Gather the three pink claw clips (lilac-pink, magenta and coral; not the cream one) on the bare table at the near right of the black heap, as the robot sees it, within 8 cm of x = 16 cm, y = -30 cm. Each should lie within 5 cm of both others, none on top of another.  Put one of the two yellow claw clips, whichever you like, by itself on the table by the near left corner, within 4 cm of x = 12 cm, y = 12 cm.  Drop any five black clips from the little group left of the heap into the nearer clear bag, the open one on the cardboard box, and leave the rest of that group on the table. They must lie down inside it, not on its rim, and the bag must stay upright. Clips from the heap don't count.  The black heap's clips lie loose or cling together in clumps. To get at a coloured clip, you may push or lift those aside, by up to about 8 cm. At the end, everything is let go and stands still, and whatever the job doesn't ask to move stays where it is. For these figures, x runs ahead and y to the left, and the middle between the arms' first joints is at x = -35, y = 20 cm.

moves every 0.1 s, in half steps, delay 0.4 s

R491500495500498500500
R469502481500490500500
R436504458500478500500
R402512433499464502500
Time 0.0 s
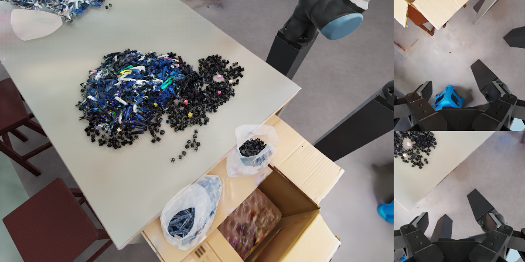C563 R559570413504600501502499600085 L642569319501600501503499600085

R375524407497454501500
R357542383497448501500
R348564360498442499500
R350586341499438502500
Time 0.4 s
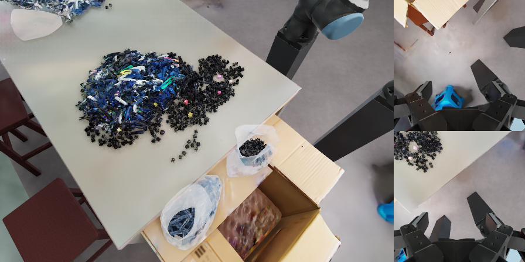C563 R549571407503600501491499600085 L642569319501600501503499600085

R358610327499436502500
R373628319499436502500
R390644321499438502500
R413650329499442502500
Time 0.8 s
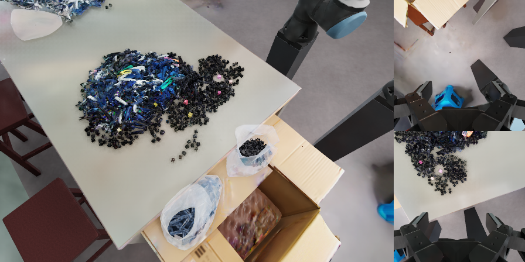C563 R522580383502600501457500590085 L642569319501600501503499600085

R436646346500450500500
R457632370500458500500
R473606403500468500500
R487570440500480500500
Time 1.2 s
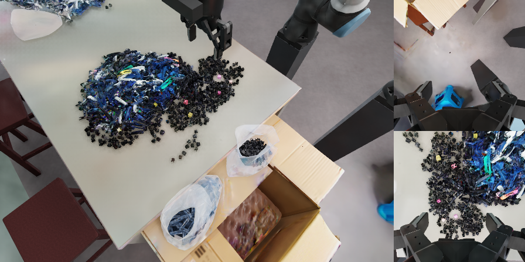C563 R501604351500600500426500567085 L642569319501600501503499600085

R497534473501490498500
R502512492
R503506499
R503504499
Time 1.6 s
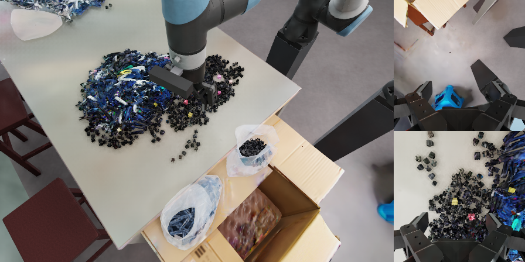C563 R494624332500600500413500550085 L642569319501600501503499600085

R503504499
R503504499
R502504501
hold
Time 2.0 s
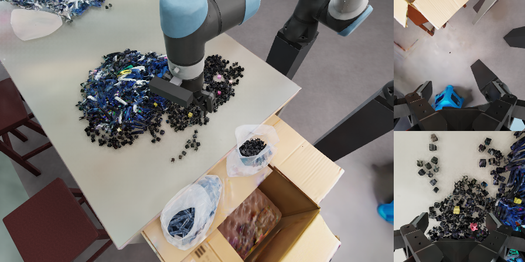C563 R494625331500600500412500548085 L642569319501600501503499600085

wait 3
R502506501500500500460
R502512501500500500460
R502516501500500500460
R502514501500500500460
R500520500500500500466
R500526500500500500478
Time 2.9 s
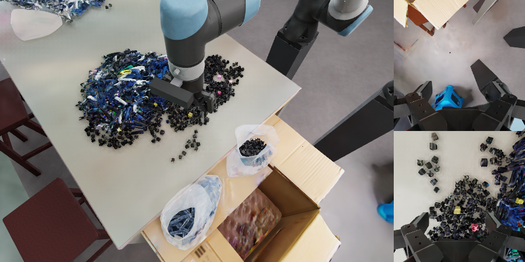C563 R495626331500600500412500548069 L642569319501600501503499600085

R500524500500500500491
R502514501
R500508500
R500504500
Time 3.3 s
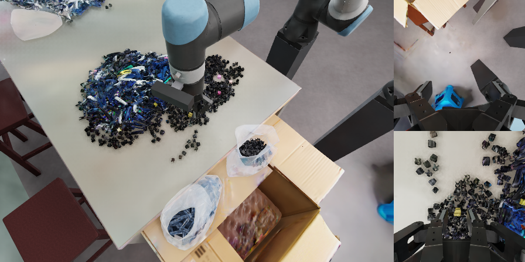C563 R495630331500600500412500548022 L642569319501600501503499600085

hold
hold
hold
R500500500500500500479
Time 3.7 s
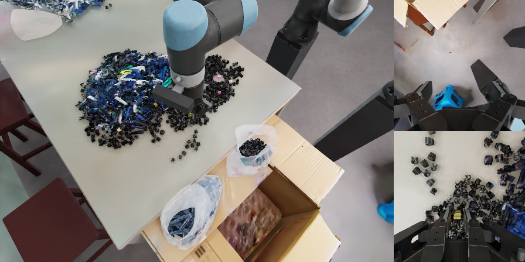C563 R495632331500600500412500548021 L642569319501600501503499600085

R500500500500500500479
R500488500500500500480
R500478500500500500491
R517456507500500500490
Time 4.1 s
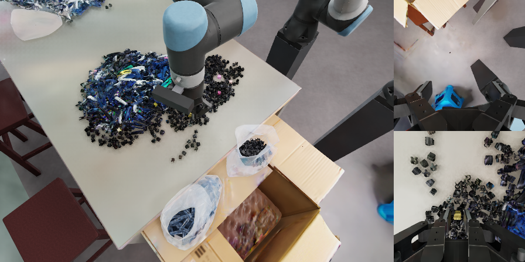C563 R495632331500600500412500548020 L642569319501600501503499600085

R531438515499500502490
R527448513
R511472504
R501492498
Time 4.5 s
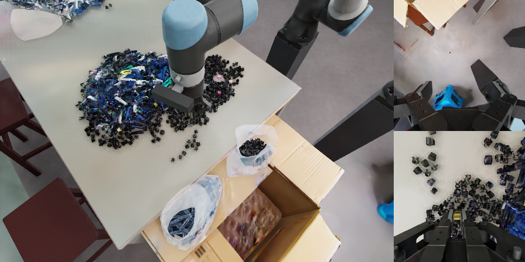C563 R495629331501600501412500548010 L642569319501600501503499600085

R500492500
R500492500
R500494500
R498494499
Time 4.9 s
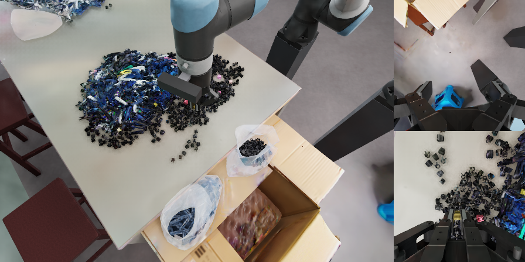C563 R499623333500600500412500548010 L642569319501600501503499600085

R498494499
R500496500
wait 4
R508498502
R534498509500494500490
R571498520500488500490
R608500532500482500490
R635504544500478500490
R655510558500474500490
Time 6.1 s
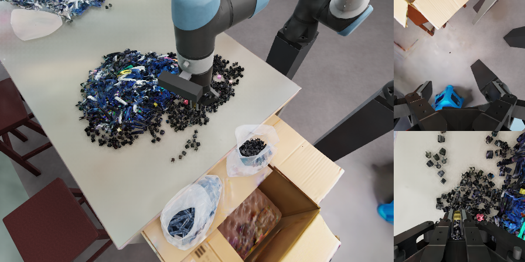C563 R500623333500600500412500548010 L642569319501600501503499600085

R665518570500472500490
R665526574500472500490
R653532575500474500490
R634534571500478500490
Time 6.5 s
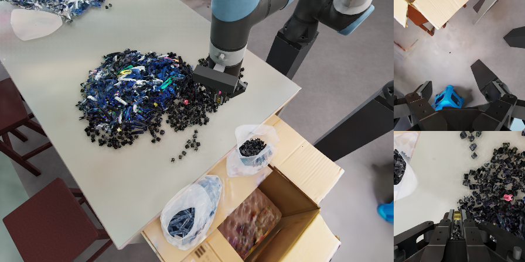C563 R523623340500600500407500536010 L642569319501600501503499600085

R604530559500482500490
R567520541500488500490
R529510518
R509504505
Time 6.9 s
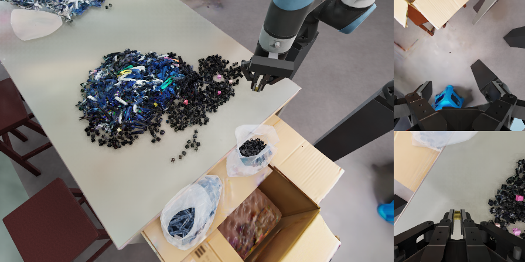C563 R551628354500600500402500520010 L642569319501600501503499600085

R500504500
hold
hold
hold
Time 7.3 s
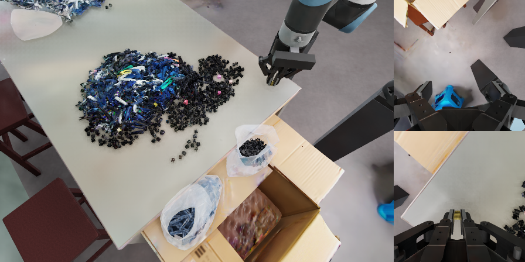C563 R559630359500600500401500515010 L642569319501600501503499600085

hold
R500512500
R500520500
R500524500
R502514501
R502508501
R502502501501500498514
R500502500501500498507
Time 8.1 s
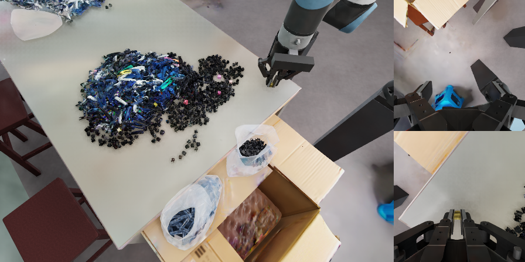C563 R559633359500600500401500515010 L642569319501600501503499600085

R500488500500500500507
R500476500
R489460494
R480454487
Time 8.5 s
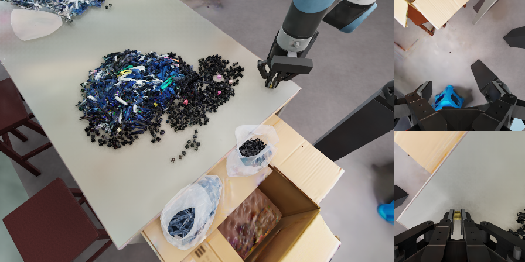C563 R559633359500600500401500515018 L642569319501600501503499600085

R480466487
R490484492
hold
hold
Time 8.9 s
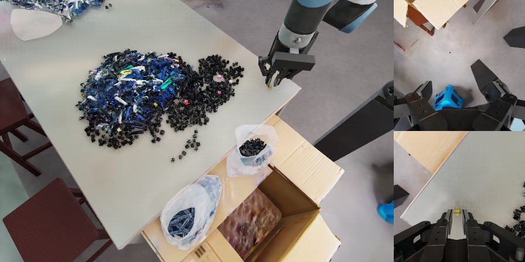C563 R558628358500600500401500515017 L642569319501600501503499600085

R490496492
R468492476500498500500
R436486451500496500500
R404482429501492498500
R381482414501490498500
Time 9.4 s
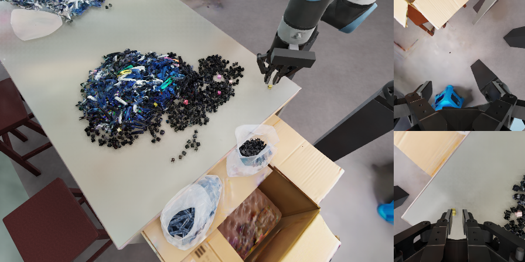C563 R557626357500600500401500515017 L642569319501600501503499600085

R362488406500488500500
R354498404500488500500
R353508406500488500500
R362518415500488500500
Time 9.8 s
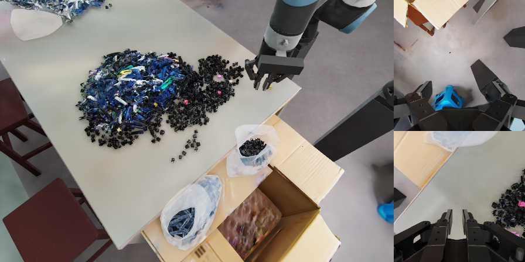C563 R542624346500600500401500511017 L642569319501600501503499600085

R374524426500488500500
R395526442500490500500
R418524458500494500500
R450518475
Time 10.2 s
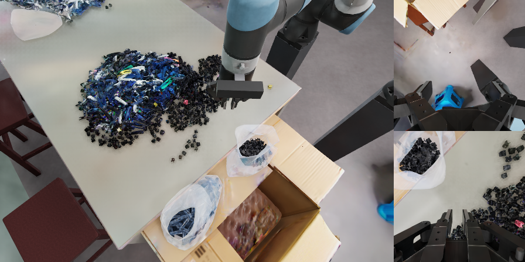C563 R516624329500600500400500503017 L642569319501600501503499600085

R478510490
R494502499
hold
hold
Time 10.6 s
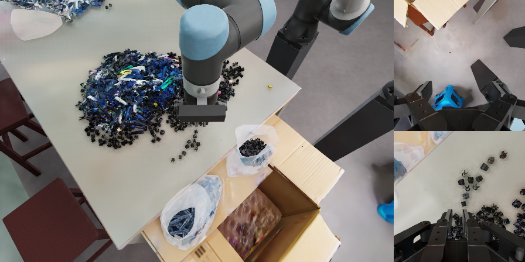C563 R500628320499600500400499499017 L642569319501600501503499600085

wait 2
R500514500
R500526500
R500534500
R502530501
R501520498
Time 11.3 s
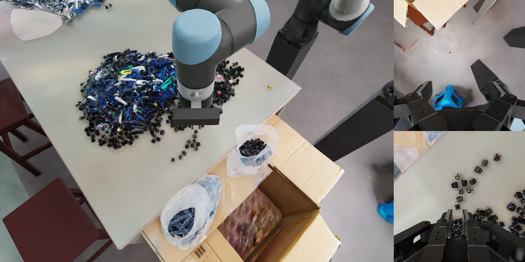C563 R499629320500600500400500499017 L642569319501600501503499600085

R501512498
R501506498
R502504496
R503504499
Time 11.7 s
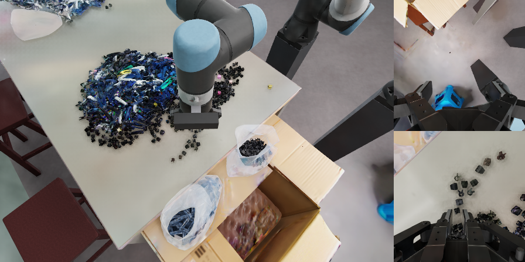C563 R499633320499600500400499499017 L642569319501600501503499600085

hold
R502500501501498498483
R499496497500498500483
R499478497500498500484
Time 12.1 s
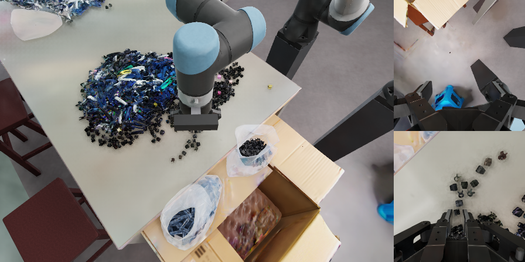C563 R499634319500600500400500499017 L642569319501600501503499600085

R500462500500500500493
R537442491500486500493
R572434480500474500493
R598430471499464502493
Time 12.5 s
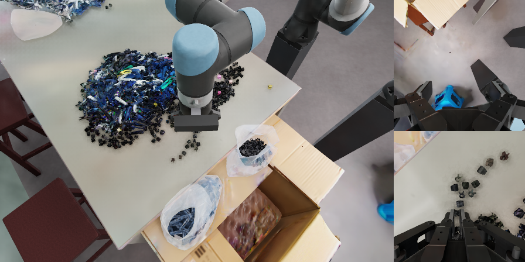C563 R499634319500600500400500498007 L642569319501600501503499600085

R599430472500464500493
R599430472500462500493
R601430473500462500493
R564452483500476500493
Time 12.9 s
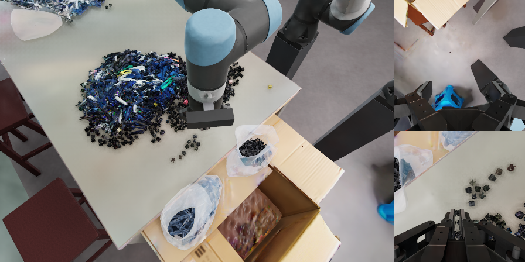C563 R509624316500600500401500486007 L642569319501600501503499600085

R529474493500490500493
R502492501
R500496500
R499496502
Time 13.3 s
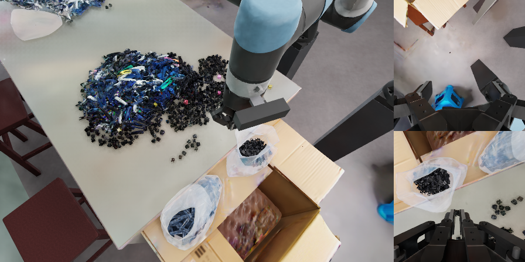C563 R526613312500600500406500465007 L642569319501600501503499600085

R499496502
R500496500
hold
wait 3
R521540486500486500493
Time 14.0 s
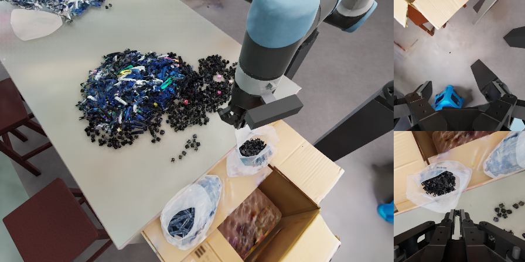C563 R526612312500600501407500464007 L642569319501600501503499600085

R566614463500464500493
R586646456500454500493
R561600472500470500493
R520534493500490500493
R502506501
R502506501
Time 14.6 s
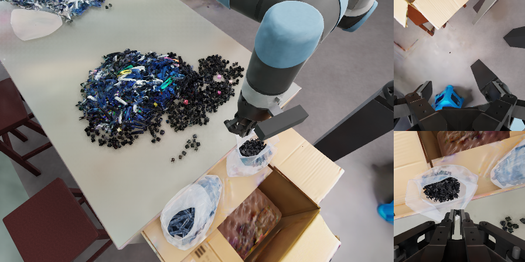C563 R535627307500600500414500449007 L642569319501600501503499600085

R502506501
R502506501
R500504500
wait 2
R500488500500500500514
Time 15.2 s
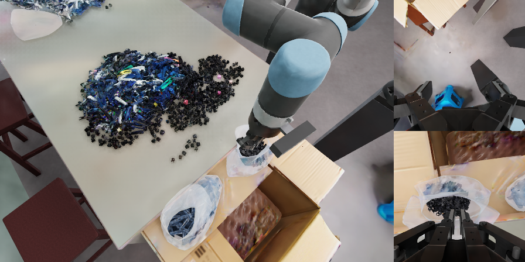C563 R537631306500600500416500445007 L642569319501600501503499600085

R500474500500500500511
R481430506500514500511
R460394510500528500500
R464412508499524502500
R483458502497512501500
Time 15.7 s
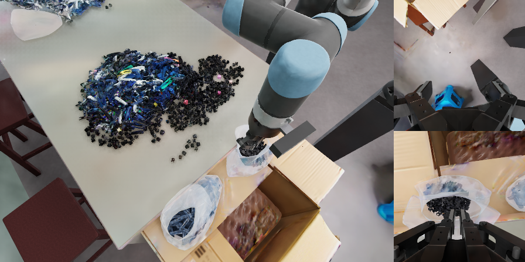C563 R537630306500600500416500445016 L642569319501600501503499600085

R498492499
R499490502
R499490502
R499492502
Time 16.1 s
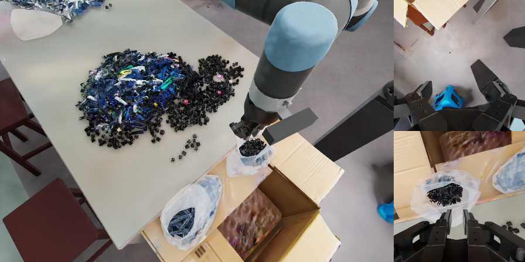C563 R532618307500600501410500456018 L642569319501600501503499600085

R497496501
R499496502
hold
hold
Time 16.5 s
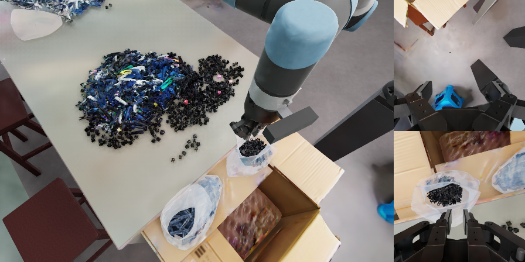C563 R532617307500600500410500456018 L642569319501600501503499600085

hold
hold
R427524513500514500500
R296570548500544500500
R311566545500540500500
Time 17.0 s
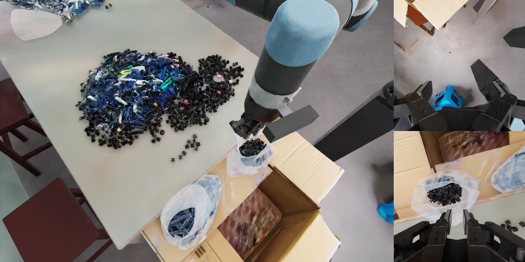C563 R532616307500600500410500456018 L642569319501600501503499600085

R329566555501538498500
R429532525501516498500
R444524519500512500500
R498504499
R500504500
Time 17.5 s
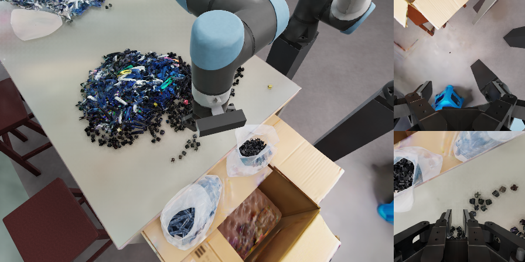C563 R505625314500600500403500475018 L642569319501600501503499600085

hold
hold
hold
hold
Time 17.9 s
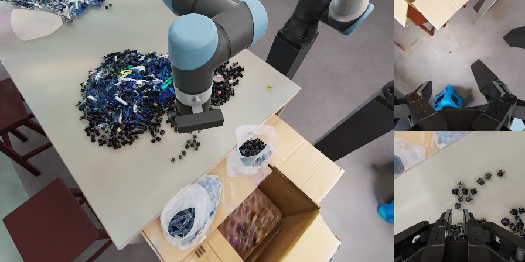C563 R498628317500600500402500481018 L642569319501600501503499600085

R499514497
R499526497
R501534498
R503530499
R501522498
R502516496
R502510496
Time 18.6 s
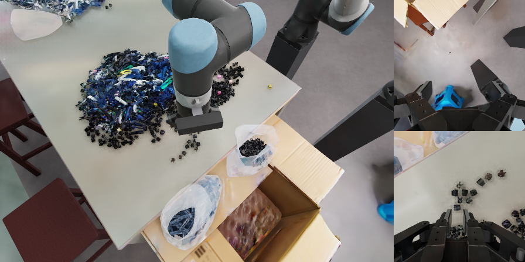C563 R498631316500600499402500481018 L642569319501600501503499600085

R502508496
R501506498
R501506498
R501506498503500499482
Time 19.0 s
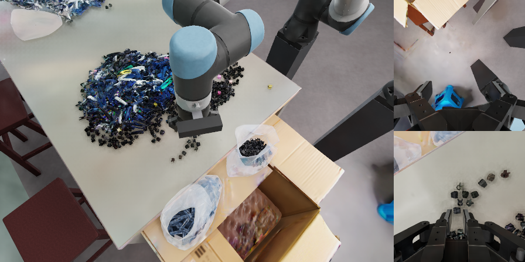C563 R498633316500600499402500481018 L642569319501600501503499600085

R501504498503500499482
R500482500500500500482
R500464500500500500491
R538444493500494500490
R574434486500486500490
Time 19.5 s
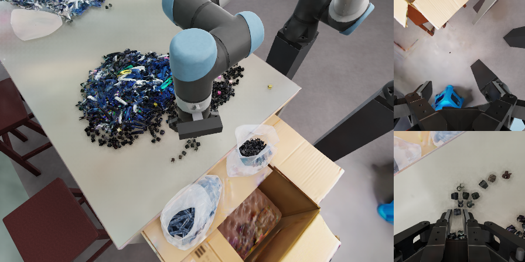C563 R498634316500600500402500481009 L642569319501600501503499600085

R604430481498482499490
R604428481500482500490
R603430483500482500490
R603430483499480502490
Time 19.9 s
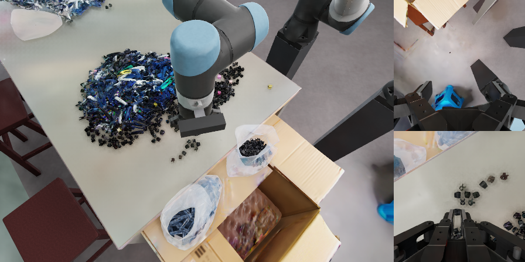C563 R504627315500600501403500477010 L642569319501600501503499600085

R567454491497488501490
R531476497
R502494501
R502494501
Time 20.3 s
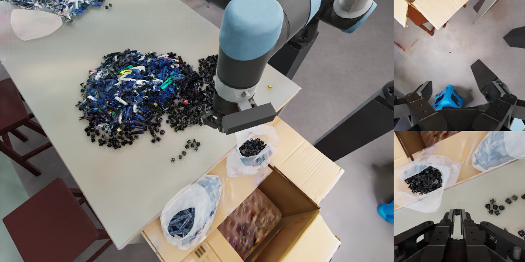C563 R522615311500600501406500466010 L642569319501600501503499600085

R501494503
R501496503
hold
hold
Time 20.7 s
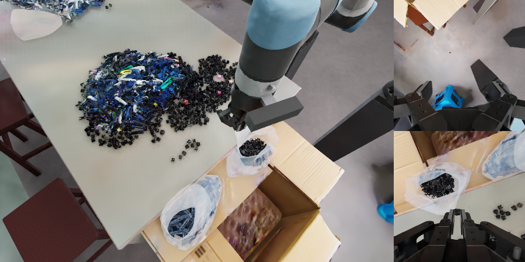C563 R525612310500600500407500464010 L642569319501600501503499600085

hold
R516524495500492500490
R557578488500476500490
R595626486500460500490
R593616492500462500490
R552562497500480500490
